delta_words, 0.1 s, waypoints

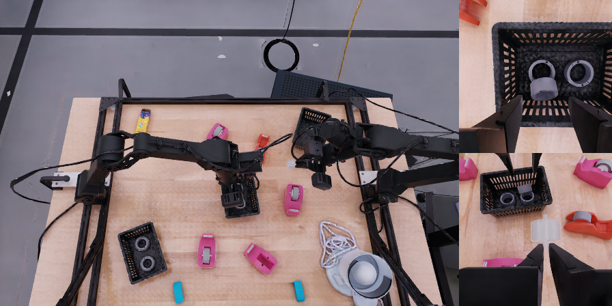R 227 891 353, -65 76 1, 1 0 100, 3. L 33 979 321, 17 98 2, 15 0 -99, 42. Camera 1060, 2 92 40, 100 -3 0

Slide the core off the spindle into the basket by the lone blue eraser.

R left 1 tipaway 0 close 3 L up 12 near 1 tipaway 0 open 6
